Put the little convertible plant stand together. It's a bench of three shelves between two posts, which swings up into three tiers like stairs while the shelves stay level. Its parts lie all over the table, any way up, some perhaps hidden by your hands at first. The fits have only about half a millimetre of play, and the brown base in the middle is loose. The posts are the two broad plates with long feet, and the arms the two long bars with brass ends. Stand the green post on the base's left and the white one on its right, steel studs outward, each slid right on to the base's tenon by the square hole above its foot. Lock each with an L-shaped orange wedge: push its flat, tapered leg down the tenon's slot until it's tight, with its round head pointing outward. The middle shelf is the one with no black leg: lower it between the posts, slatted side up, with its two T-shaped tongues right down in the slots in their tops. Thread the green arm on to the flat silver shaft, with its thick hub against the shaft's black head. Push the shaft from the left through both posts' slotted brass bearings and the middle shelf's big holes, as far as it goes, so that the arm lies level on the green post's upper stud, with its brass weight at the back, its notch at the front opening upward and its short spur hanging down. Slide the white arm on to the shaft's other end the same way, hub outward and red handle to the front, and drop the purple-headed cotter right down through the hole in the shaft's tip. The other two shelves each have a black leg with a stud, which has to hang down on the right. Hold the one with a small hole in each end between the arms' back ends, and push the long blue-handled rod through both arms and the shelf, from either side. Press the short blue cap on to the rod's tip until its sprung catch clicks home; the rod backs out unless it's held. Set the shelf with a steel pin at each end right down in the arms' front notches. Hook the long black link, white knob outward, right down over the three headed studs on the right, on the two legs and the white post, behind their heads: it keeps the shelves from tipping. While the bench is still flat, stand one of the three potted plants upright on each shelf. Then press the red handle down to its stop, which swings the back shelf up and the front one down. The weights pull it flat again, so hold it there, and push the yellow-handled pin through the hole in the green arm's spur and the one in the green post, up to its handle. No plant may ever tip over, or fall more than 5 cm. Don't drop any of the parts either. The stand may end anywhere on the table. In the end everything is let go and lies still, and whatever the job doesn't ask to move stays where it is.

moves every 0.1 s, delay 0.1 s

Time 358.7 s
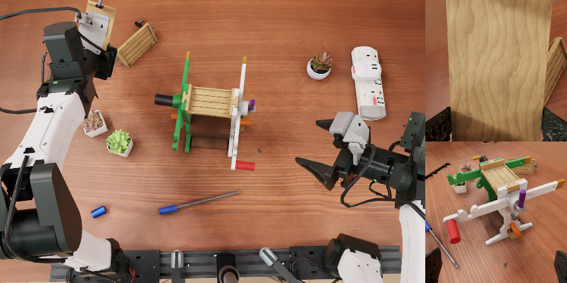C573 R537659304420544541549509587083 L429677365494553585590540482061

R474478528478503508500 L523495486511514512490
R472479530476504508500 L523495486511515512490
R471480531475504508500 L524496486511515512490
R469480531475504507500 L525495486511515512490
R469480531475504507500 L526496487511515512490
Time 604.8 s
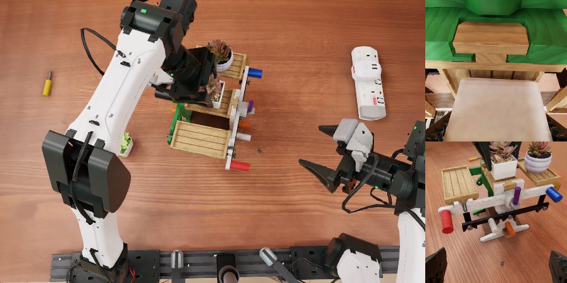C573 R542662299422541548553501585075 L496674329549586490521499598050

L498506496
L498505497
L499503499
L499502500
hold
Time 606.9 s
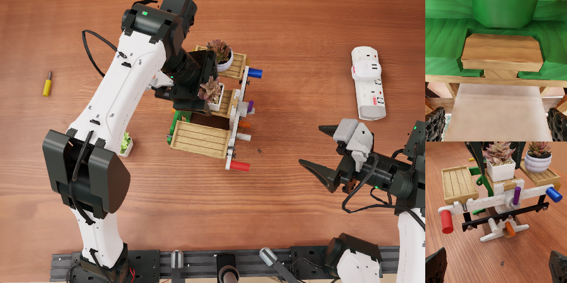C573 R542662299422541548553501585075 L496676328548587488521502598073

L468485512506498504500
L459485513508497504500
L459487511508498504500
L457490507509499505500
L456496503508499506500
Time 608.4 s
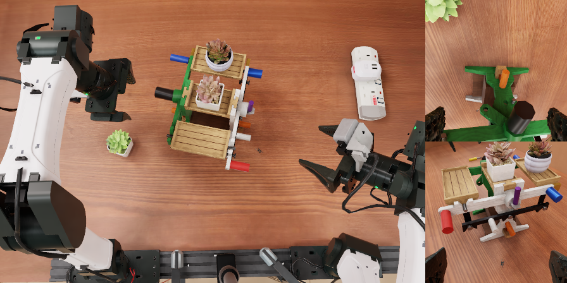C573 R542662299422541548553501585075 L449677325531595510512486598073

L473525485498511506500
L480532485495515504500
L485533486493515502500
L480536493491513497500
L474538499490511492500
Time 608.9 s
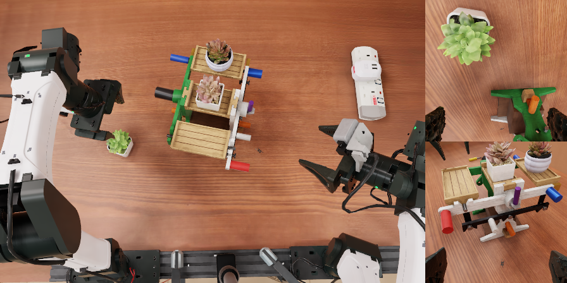C573 R542662299422541548553501585075 L441687319528596501525491596073

L478532500491508492500
L484526500493508490500
L489519502495507489500
L487519504496506488500
L489517505497505489500
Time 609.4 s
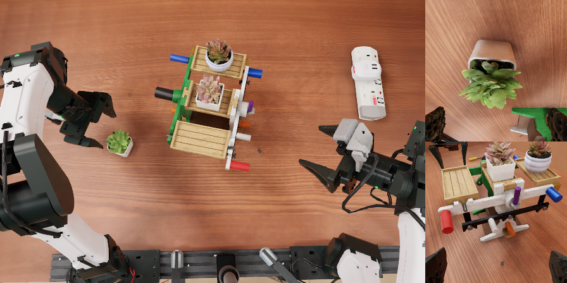C573 R542662299422541548553501585075 L432700316539591485532503595073

L493510507500504492500
L496508507500503493500
L496507506500503493500
L496509505499503493500
L496509505499502494500
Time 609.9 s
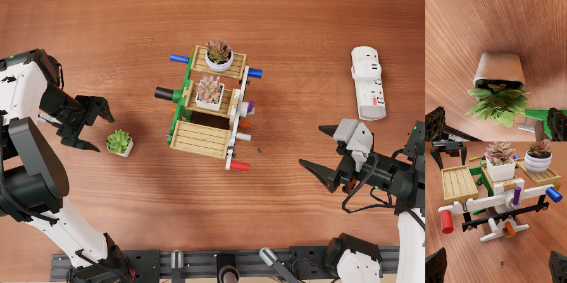C573 R542662299422541548553501585075 L431703315544588481535503593073

L500502505502502496500
L502496505503502497500
L502495505503501498500
L502495505503500498500
L502495505502500498500
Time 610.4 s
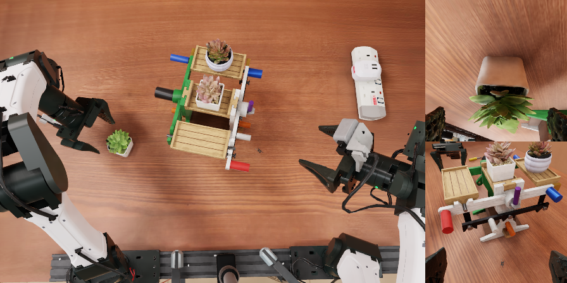C573 R542662299422541548553501585075 L431704315545587480537502593073

L502495505
L501495505
L501495505
L501496506
L500497506
L500498504
hold
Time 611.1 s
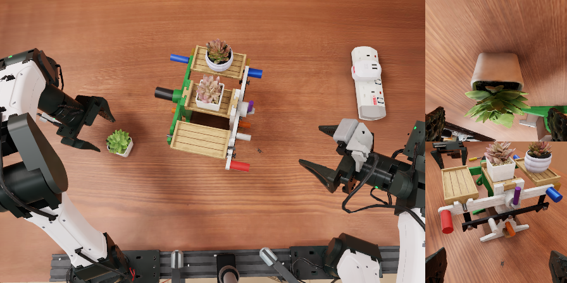C573 R542662299422541548553501585076 L432703317546587481537500593073

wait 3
L501503499
L502506498
L504508497
L505510496499499500500
L505511493
L507511491497498499500
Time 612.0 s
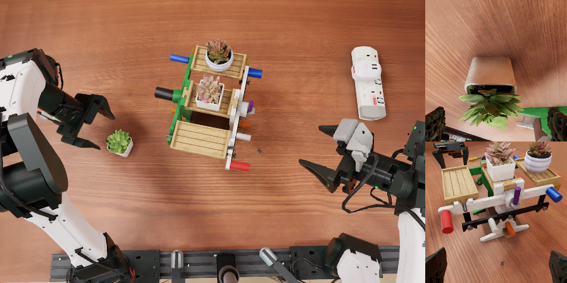C573 R542662299422541548553501585076 L431704318546587484537498593073

L508512490497498500500
L509512490497498500500
L509511490497498500500
L508508491498498500500
L508508492498498500500
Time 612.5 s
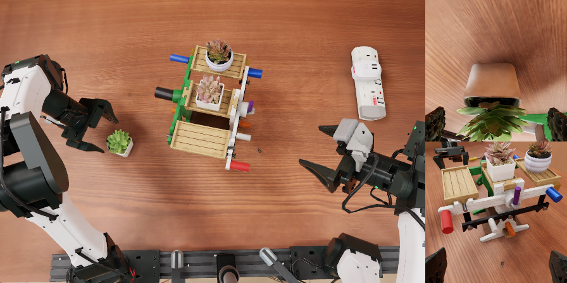C573 R542662299422541548553501585076 L433708316546587483536498593073

L508508492
L509509492
L509509491497499500500
L509509491
L509510491
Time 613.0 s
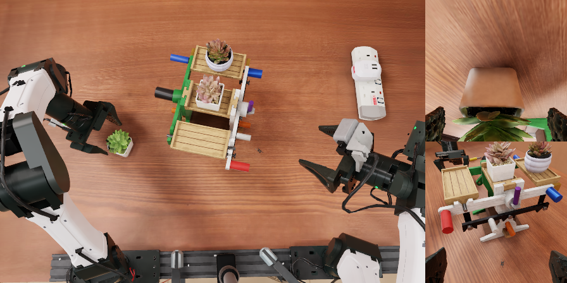C573 R542662299422541548553501585076 L434710316546587484536498593073

L509511491498498500500
L508510491497498499500
L509509491497498499500
L509510491
L509511490497499500500
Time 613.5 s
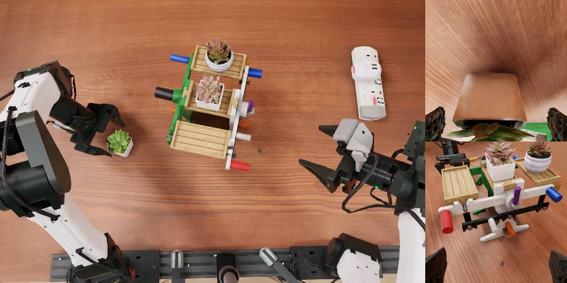C573 R542662299422541548553501585076 L436713316546587485536497593073

L509511490497499500500
L509511490497499500500
L509511490497499500500
L507509490496499500500
L506507491496498500500
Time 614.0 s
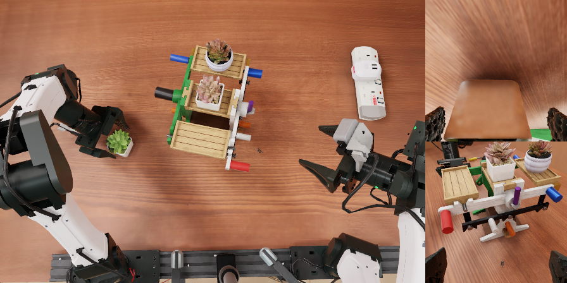C573 R542662299422541548553501585076 L438715315546587484536497593073

L505506491497498500500
L505506491497499500500
L505505491497499499500
L504505492497499499500
L503504494
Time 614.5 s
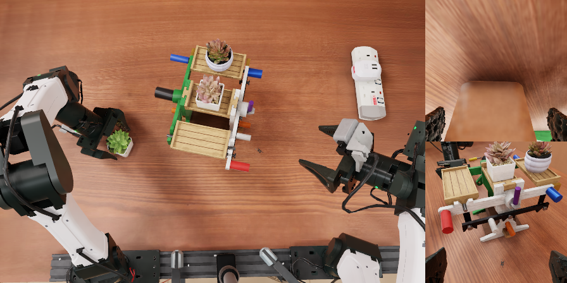C573 R542662299422541548553501585076 L438716314547587484535499593073

L502502496
L502501498
hold
hold
hold
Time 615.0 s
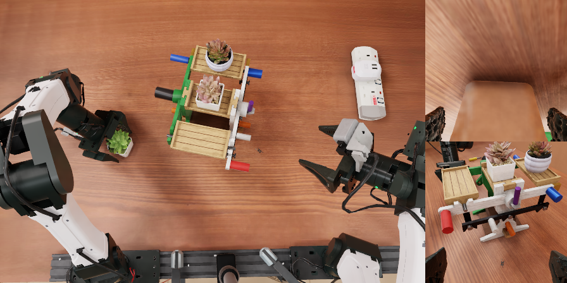C573 R542662299422541548553501585076 L439717313547587483535500594073

hold
L499500500500500500495
L499500500500500500495
L499500500500500500490
L499500500500500500490
L500500500500500500490
L499500500500500500490
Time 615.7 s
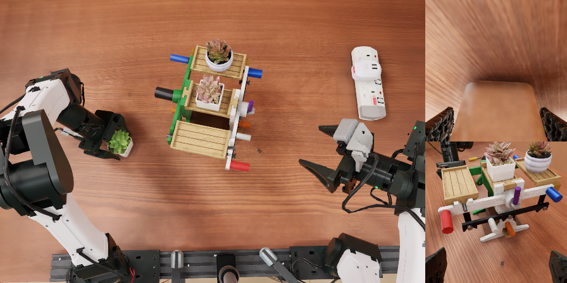C573 R542662299422541548553501585076 L439717313547587483535500594057

L499500500500500500490
L499500500500500500490
L500500500500500500490
L500500500500500500495
L499500500500500500495
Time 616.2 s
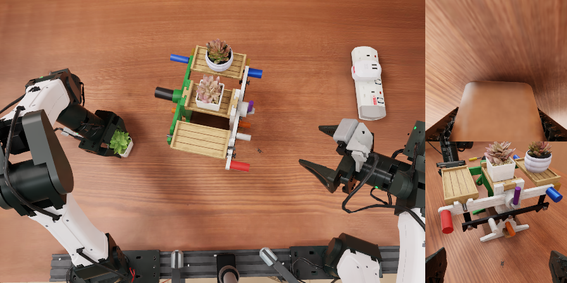C573 R542662299422541548553501585076 L439717313547586483535500594049

L500500500500500500495
L500500500500500501505
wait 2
L499494504502500501500
L498488508505500501500
L497477508505500502500
L498467508505500502500
L497462508505500502500
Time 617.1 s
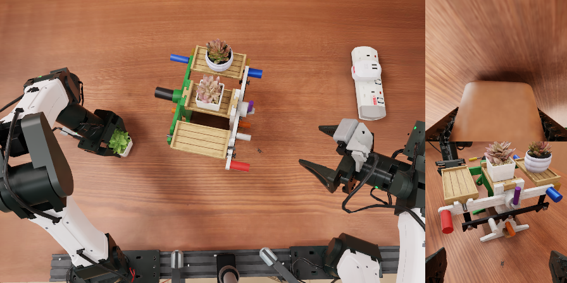C573 R542662299422541548553501585076 L439713312547586483535500594049

L497462511506500502500
L497476509504500501500
L498490507502500501500
L499499504500500500500
L499502502
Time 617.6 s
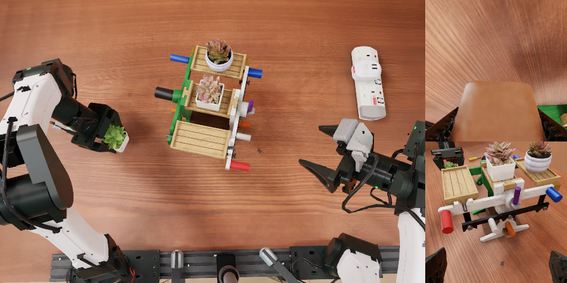C573 R542662299422541548553501585076 L439705313546587485535498594049

L499505501498500500500
L500506500
L500506500
L500506500
L500505500
L500506500
L500505500
L499502501
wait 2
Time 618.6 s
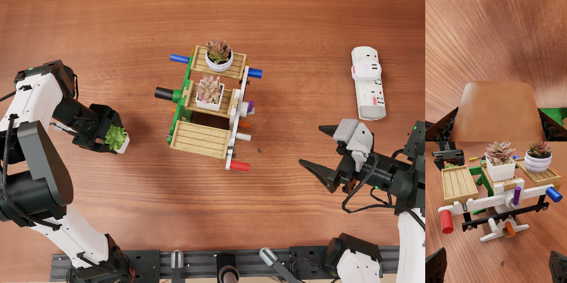C573 R542662299422541548553501585076 L439707313547587483535499594049

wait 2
L496490504
L492481507501499500500
L496478515499499499500
L501480520498499499500
L516473504499498499500
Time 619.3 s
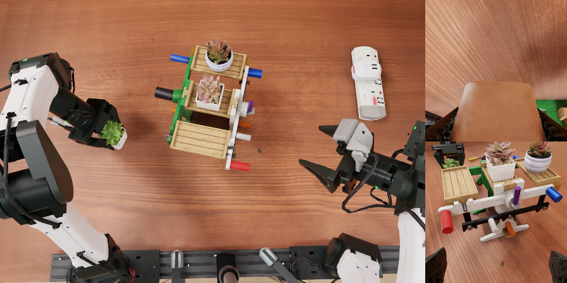C573 R542662299422541548553501585076 L438701316547586480534503594049

L530462484501497500500
L541451472503497500500
L545445466504495499500
L545450465502494498500
L545457464499494497500
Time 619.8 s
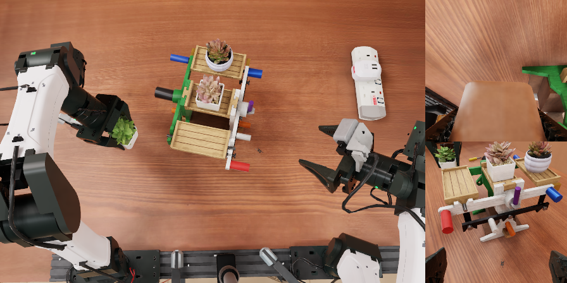C573 R542662299422541548553501585076 L452684308545588483534501594049

L544457466499493497500
L544454468500493497500
L545454470500492497500
L547453474501492497500
L545462493501492497500
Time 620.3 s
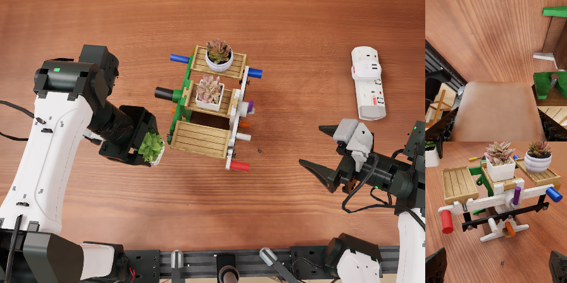C573 R542662299422541548553501585076 L470669295545588484532501595049

L541472508499491497500
L538482519497491498500
L534497523496492499500
L530504523498494499500
L523506518498495499500
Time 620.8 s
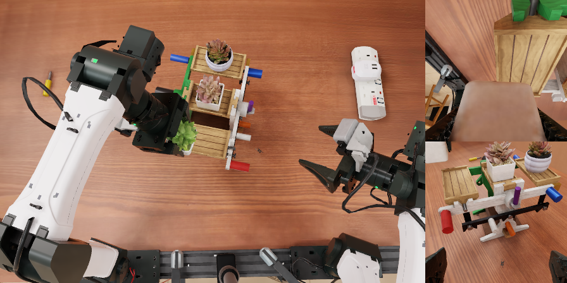C573 R542662299422541548553501585076 L485664301546588486526502597049

L519503515499496499500
L512500510501497499500
L507502505502498498500
L503504501502498498500
L501507496
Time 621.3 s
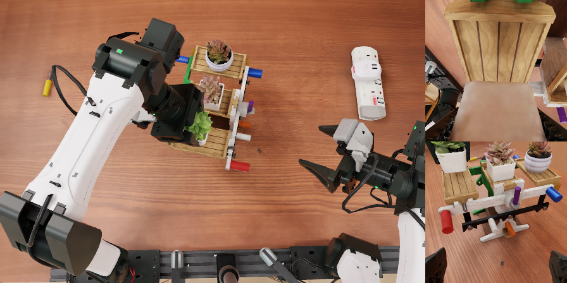C573 R542662299422541548553501585076 L490667307547588488523502597049

L499508492
L499506492
L500501493
L501494494502501498500
L503488495503501496500
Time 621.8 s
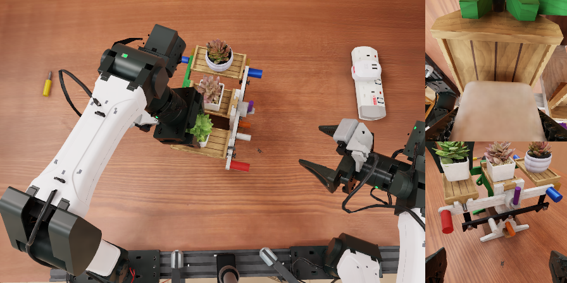C573 R542662299422541548553501585076 L490671306546588486522504598049

L503488496503501496500
L502488496503501496500
L502489496503501496500
L502489496503501496500
L502489496503501496500
L502489496503501496500
L502491496503501497500
L502495497
L502499499
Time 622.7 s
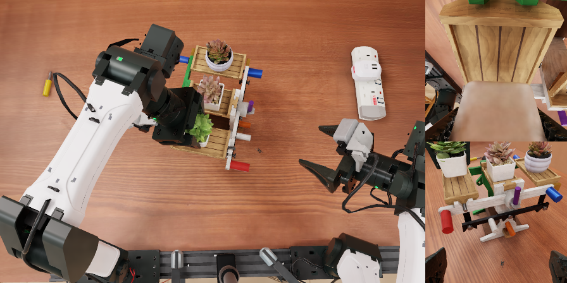C573 R542662299422541548553501585076 L490668305549587489522500598049

L501502499
L501502499
L500502499
L500502499
L499502500
L500502500
L500502500
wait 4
L500504500
L500507501
L500506500
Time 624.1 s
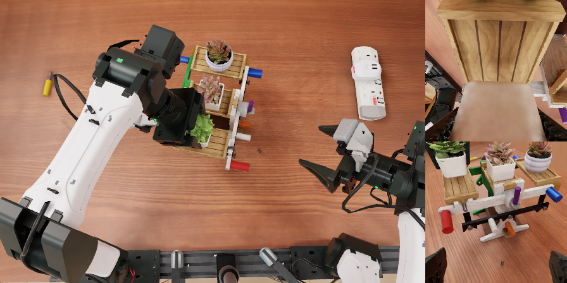C573 R542662299422541548553501585076 L491669305549587489522500597049

L500506500
L500507501
L500506501
L500507500
L500507500
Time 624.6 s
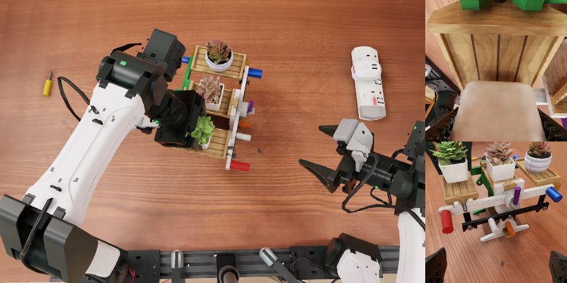C573 R542662299422541548553501585076 L491672305549587489523500597049

L500508499
L500507500
L499504500
hold
hold
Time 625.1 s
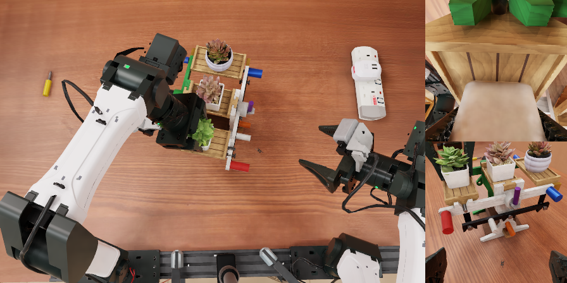C573 R542662299422541548553501585076 L491674305549587488523501597049

hold
L499500500500499500516
L499500500500499500516
L499499500500499500509
hold
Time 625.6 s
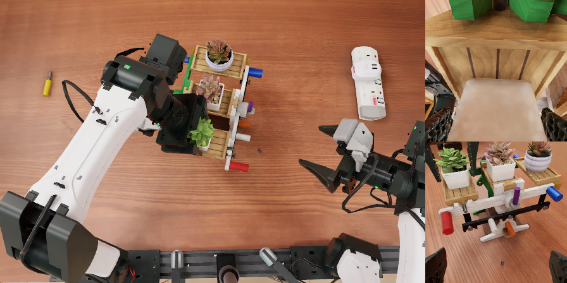C573 R542662299422541548553501585076 L491675305549587488523501597064

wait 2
L499500503
L499501506
L494493508
L489485509
L477479512505502500500
L469479515510504499500
